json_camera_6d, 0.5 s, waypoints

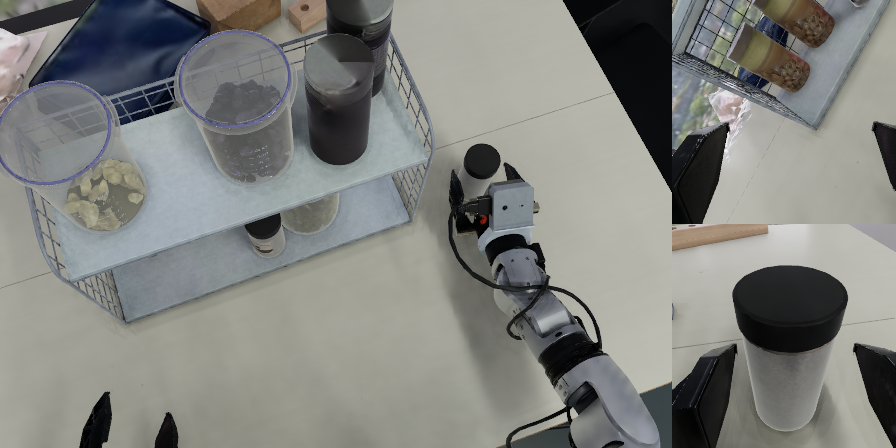R 189 -65 870, -14 -82 55, 99 -14 5, 65. L -210 200 704, 0 -84 55, 57 44 69, 79. Camera 846, 0 -34 -94
{"right": {"position": [0.189, -0.065, 0.870], "rotation": [-0.034, -0.550, -0.835, 0.989, -0.139, 0.052], "gripper": 0.065}, "left": {"position": [-0.210, 0.200, 0.704], "rotation": [0.819, -0.316, -0.478, 0.573, 0.445, 0.688], "gripper": 0.079}}

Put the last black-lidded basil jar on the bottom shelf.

{"right": {"position": [0.186, -0.065, 0.870], "rotation": [-0.040, -0.547, -0.836, 0.988, -0.145, 0.047], "gripper": 0.031}, "left": {"position": [-0.210, 0.201, 0.703], "rotation": [0.819, -0.312, -0.481, 0.574, 0.445, 0.688], "gripper": 0.080}}
